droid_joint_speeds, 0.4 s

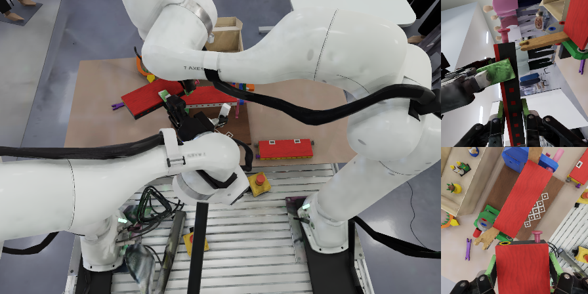R joints 30 2 30 -95 -9 96 120, 318 67 320, 10 -9 -99, -83 -56 -3, 78. L joints -20 -19 -66 -138 63 77 -29, 258 112 331, 83 55 3, -5 12 -99, 26. Camera -193 -21 939, 43 -2 -90, -7 -100 -1

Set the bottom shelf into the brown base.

[0.01, 0.01, 0.00, 0.09, -0.01, -0.08, 0.00, 0.00, 0.00, 0.00, 0.00, 0.00, 0.00, 0.00, 0.00, 1.00]
